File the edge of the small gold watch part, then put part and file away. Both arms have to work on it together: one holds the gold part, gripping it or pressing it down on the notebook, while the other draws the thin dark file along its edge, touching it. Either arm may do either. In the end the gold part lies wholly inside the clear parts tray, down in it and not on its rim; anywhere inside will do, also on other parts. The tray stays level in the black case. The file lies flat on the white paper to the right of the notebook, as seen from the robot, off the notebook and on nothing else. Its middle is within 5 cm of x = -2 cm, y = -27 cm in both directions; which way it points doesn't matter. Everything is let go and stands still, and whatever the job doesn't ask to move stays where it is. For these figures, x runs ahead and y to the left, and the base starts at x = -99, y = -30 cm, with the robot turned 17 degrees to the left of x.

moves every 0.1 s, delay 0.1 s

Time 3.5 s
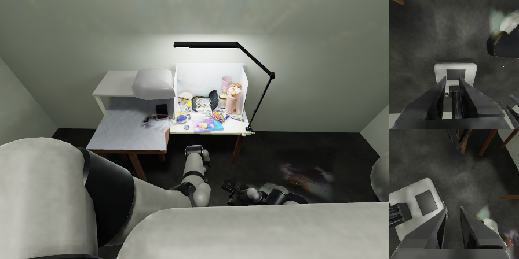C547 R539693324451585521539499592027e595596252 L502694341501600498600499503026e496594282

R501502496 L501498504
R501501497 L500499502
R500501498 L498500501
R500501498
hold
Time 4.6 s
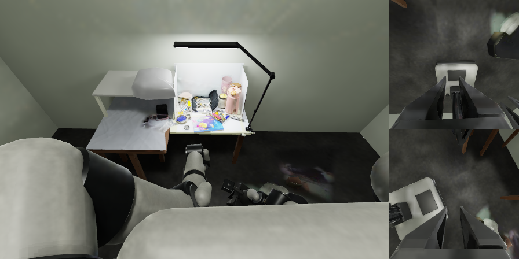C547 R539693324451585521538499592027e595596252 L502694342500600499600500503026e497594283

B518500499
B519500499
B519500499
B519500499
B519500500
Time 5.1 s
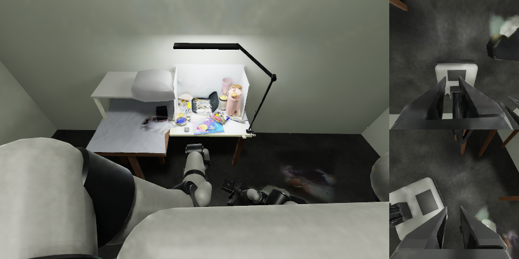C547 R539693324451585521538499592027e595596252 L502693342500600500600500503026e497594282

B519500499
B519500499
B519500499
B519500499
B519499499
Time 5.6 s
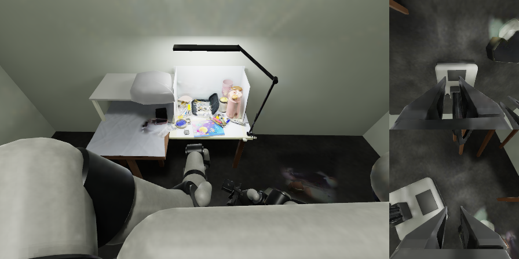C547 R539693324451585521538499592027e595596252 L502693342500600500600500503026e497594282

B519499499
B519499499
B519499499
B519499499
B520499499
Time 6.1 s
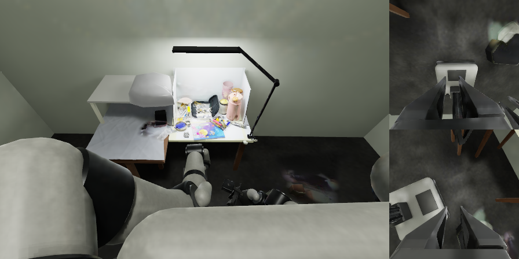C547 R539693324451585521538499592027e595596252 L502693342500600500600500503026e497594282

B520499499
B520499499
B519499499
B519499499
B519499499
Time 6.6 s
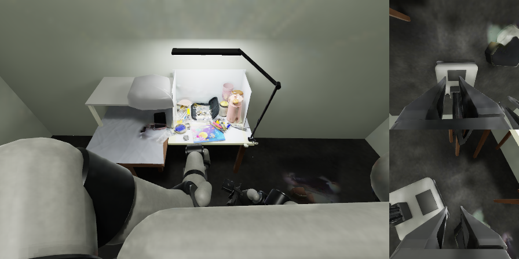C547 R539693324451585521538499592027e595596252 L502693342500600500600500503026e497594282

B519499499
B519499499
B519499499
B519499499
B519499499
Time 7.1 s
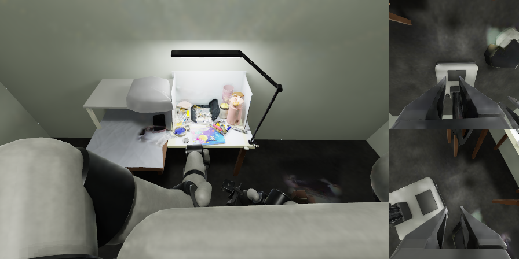C547 R539693324451585521538499592027e595596252 L502693342500600500600500503026e497594282

B519499499
B519499499
B519499499
B519499499
B519499499
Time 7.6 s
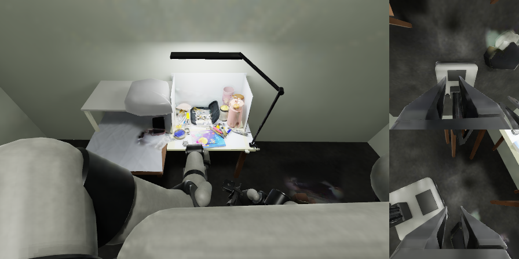C547 R539693324451585521538499592027e595596252 L502693342500600500600500503026e497594282

B519499499
B520499499
B520499499
B520499499
B519499499
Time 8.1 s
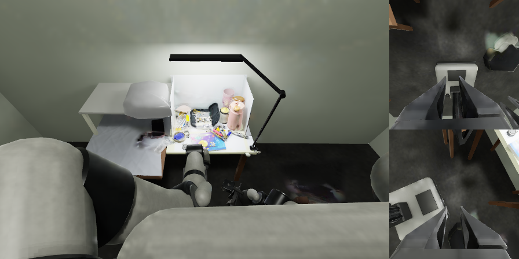C547 R539693324451585521538499592027e595596252 L502694342500600500600500503026e497594282

B519499499
B519499499
B519499499
B519499499
B519499499
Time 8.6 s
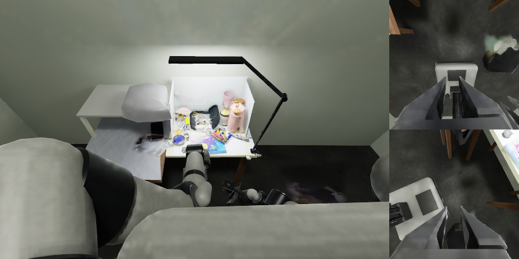C547 R539693324451585521538499592027e595596252 L502694342500600500600500503026e497594282

B519499499
B519499499
B519499499
B519499499
B519499499
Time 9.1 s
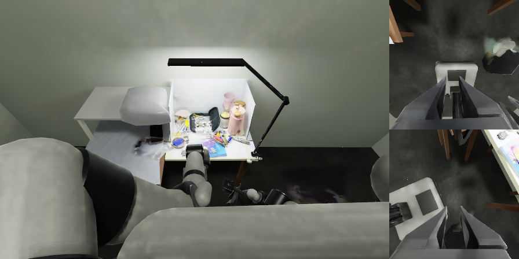C547 R539693324451585521538499592027e595596252 L502694342500600500600500503026e497594282

B519499499
B519499499
B520499499
B520499499
B520499499
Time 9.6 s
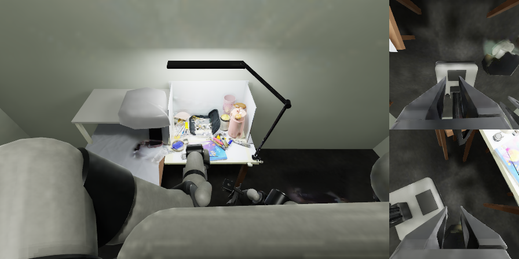C547 R539693324451585521538499592027e595596252 L502694342500600500600500503026e497594282

B519499499
B519499499
B519499499
B519499499
B519500499
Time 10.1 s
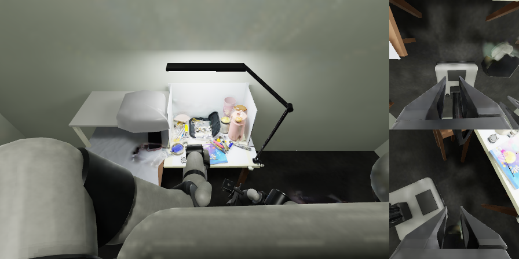C547 R539693324451585521538499592027e595596252 L502694342500600500600500503026e497594282

B519500499
B519499499
B519499499
B519499499
B519499499
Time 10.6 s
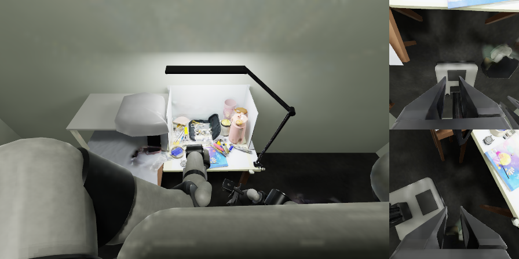C547 R539693324451585521538499592027e595596252 L502694342500600500600500503026e497594282

B519499499
B520499499
B520499499
B520499499
B519499499
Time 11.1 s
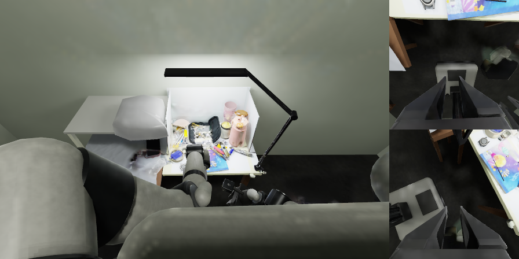C547 R539693324451585521538499592027e595596252 L502694342500600500600500503026e497594282

B519499499
B519499499
B519499499
B519499499
B519499499
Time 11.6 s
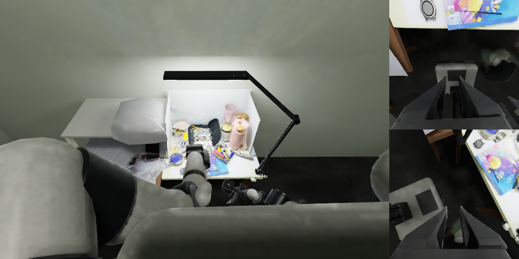C547 R539693324451585521538499592027e595596252 L502694342500600500600500503026e497594282

B519499499
B519499499
B519499499
B519499499
B519499499
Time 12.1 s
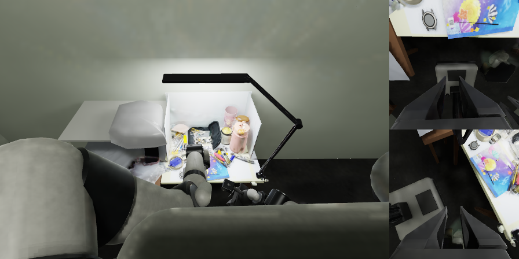C547 R539693324451585521538499592027e595596252 L502694342500600500600500503026e497594282

B519499499
B520499499
B520499499
B520499499
B519499499
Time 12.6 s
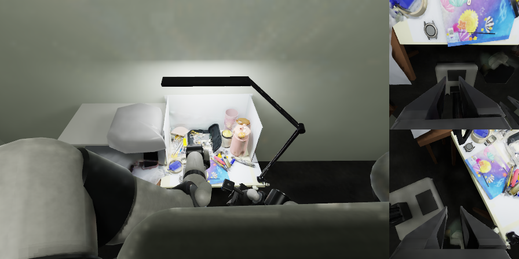C547 R539693324451585521538499592027e595596252 L502694342500600500600500503026e497594282

B519499499
B519499499
B519499499
B519499499
B519499499
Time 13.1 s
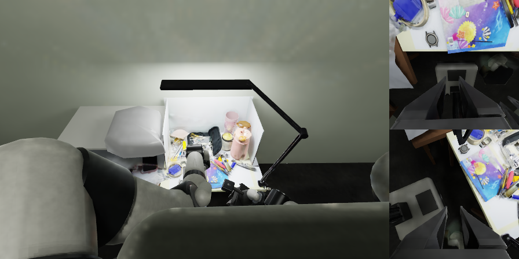C547 R539693324451585521538499592027e595596252 L502694342500600500600500503026e497594282

B519499499
B519499498
B519499499
B519499499
B519499499
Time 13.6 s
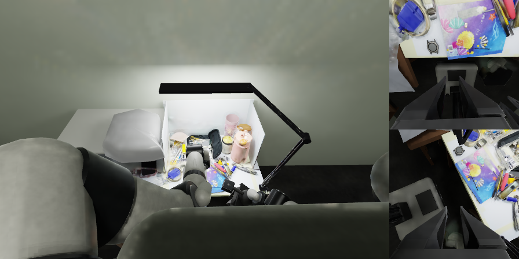C547 R539693324451585521538499592027e595596252 L502694342500600500600500503026e497594282

B519499499
B520499499
B520499499
B520499499
B519499499
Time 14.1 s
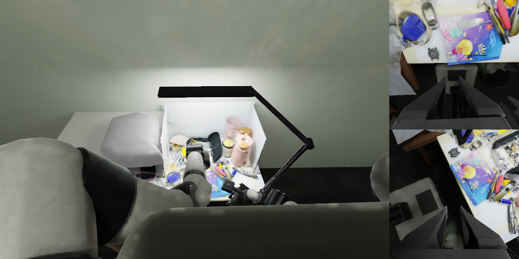C547 R539693324451585521538499592027e595596252 L502694342500600500600500503026e497594282

B519499499
B519499499
B519499499
B519500499
B519500499
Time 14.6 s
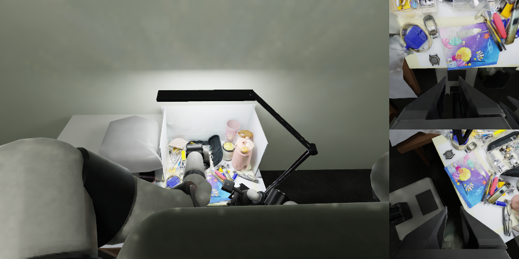C547 R539693324451585521538499592027e595596252 L502694342500600500600500503026e497594282

B519499499
B519499499
B519499499
B519499499
B519499499
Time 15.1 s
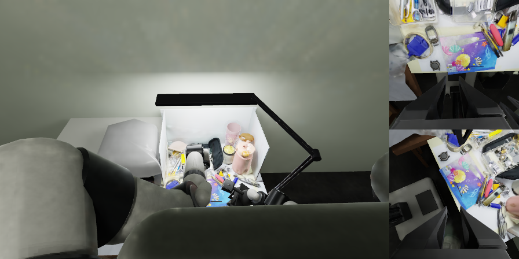C547 R539693324451585521538499592027e595596252 L502694342500600500600500503026e497594282

B520499499
B520499499
B520499499
B519499499
B519499499
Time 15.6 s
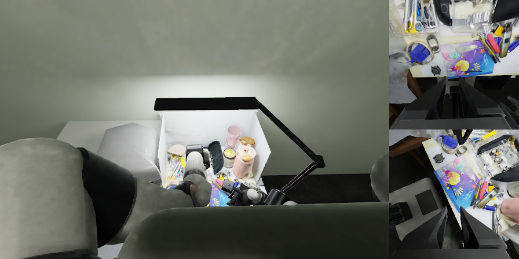C547 R539693324451585521538499592027e595596252 L502694342500600500600500503026e497594282

B519499499
B519499499
B519499499
B519499499
B519499499
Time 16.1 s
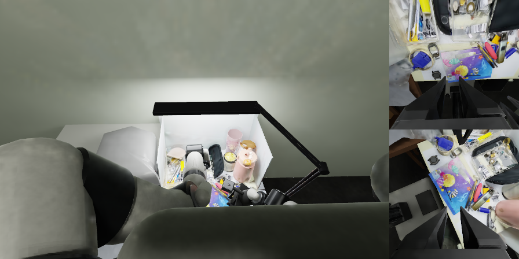C547 R539693324451585521538499592027e595596252 L502694342500600500600500503026e497594282

B519499499
B514499499
B509499499
B505499499
hold
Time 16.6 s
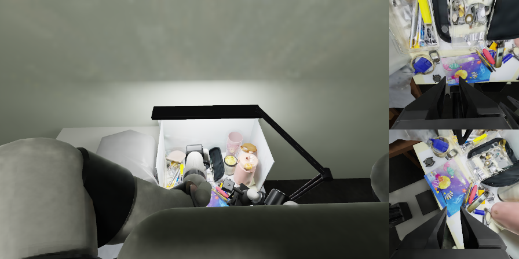C547 R539693324451585521538499592027e595596252 L502694342500600500600500503026e497593282

hold
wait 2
R495513496500494502500 L505513495500501500500
R490526492500488504500 L510526489500503501500
R493527490500489503500 L510524488500504501500
R489528492501488503495 L509526493501503501500
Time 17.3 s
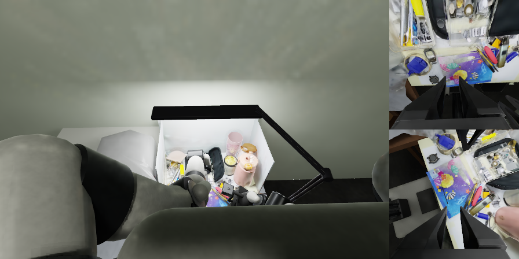C547 R537698321447583515527500596027e593598254 L504699339500600500600500501026e496593284

R489528494501487503495 L511530488500503500500
R490529494500489503500 L508529492500503501500
R494521496500494502500 L506522492
R495518497501494502500 L505518495
R495517496501494502500 L506517495501502500500
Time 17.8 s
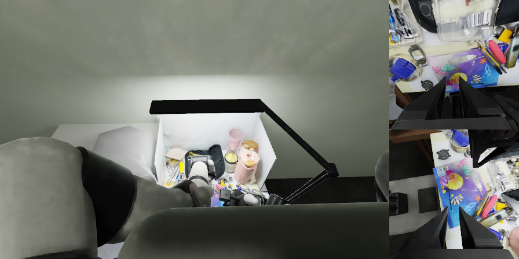C547 R533700318442581507512500599022e591598257 L508702335501600499600499498026e497593283

R495516497500494501500 L504512499
R496513500500495501500 L502510504
R498511501500496501500 L503511500501502501500
R498511500501497501500 L503511500
R499512499501497501500 L503510500
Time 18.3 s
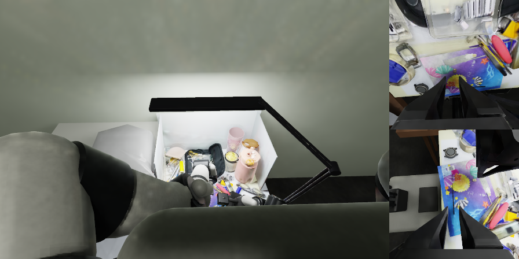C547 R531703316439580502503500600022e588599260 L509704333501600500600499497026e496591285

R499511499500497501500 L504511498
R499510499500497501500 L506510496499502501500e504508499
R499508501 L504508497
R500506500 L503507496
R501505499 L501505497
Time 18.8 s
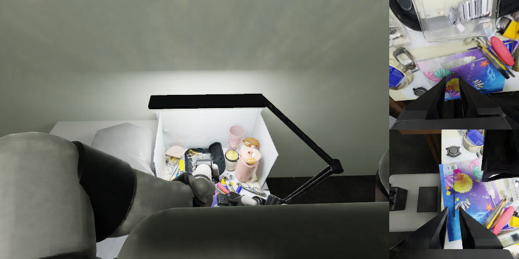C547 R530703316438579500500499600022e587599260 L511704334499600501600501494026e497591286

R500504500 L501505497
R500504500 L501504498
R501504500 L500504498
R500504500 L500504499
R500504500 L500504499
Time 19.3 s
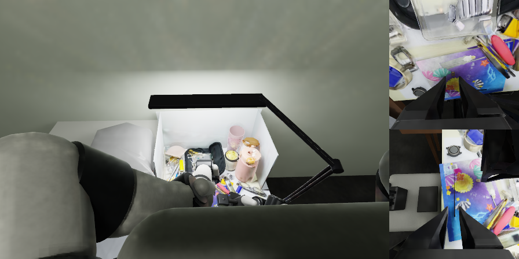C547 R530703316438579500499500600022e587599260 L511704334499600500600501494026e497591286

R500503500 L500504500
R501504500 L500504500
R500504500 L500504500
R500504500 L500504500
R500503500 L500503500
R500503500 L501503500
R500504500 L501503501
R500504500 L501503501
R500503500 L501503501
R500503500 L500503501
R500504500 L499504500
R500504500 L499504500
R500504500 L499504500
R500504500 L499504500
R500504500 L499504501
R500503500 L500504500
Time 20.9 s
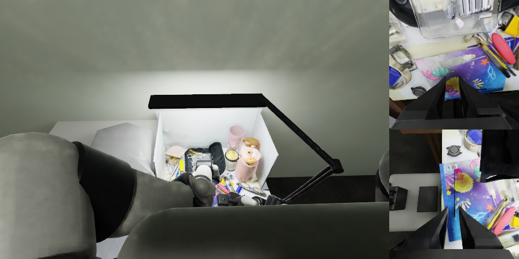C547 R530703315438579500499500600022e587599261 L511704333499600500600501494026e497591286

R500503500 L500503500
R500504499 L501503501
R500504500 L501503501
R500508501500500500495 L501507502
R500511502500500500495 L501511503
R500511501 L500511503
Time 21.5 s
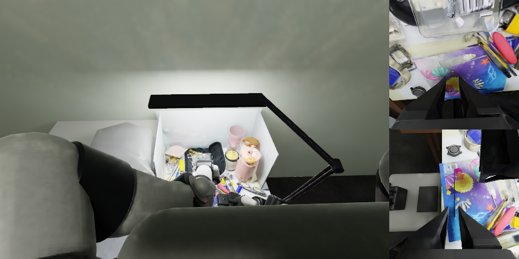C547 R530703316438578500499500600017e587599261 L511704333499600500600501494026e497590286

R499510503 L499511504501500500495
R500510502 L499510505501500500495
R500510502 L500509505
R500509502 L499508504
R501509501 L499507503
